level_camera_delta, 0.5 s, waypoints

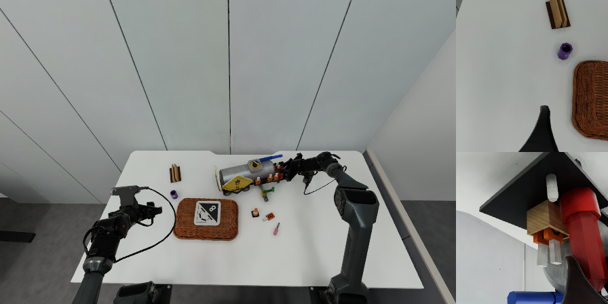R 244 836 574, -60 72 35, -51 -1 -86, 23. L -316 699 320, -6 79 61, 99 0 11, 60. Camera 955, -1 77 63, 100 2 0

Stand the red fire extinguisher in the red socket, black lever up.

R499506500499500500477 L500500500500500500501
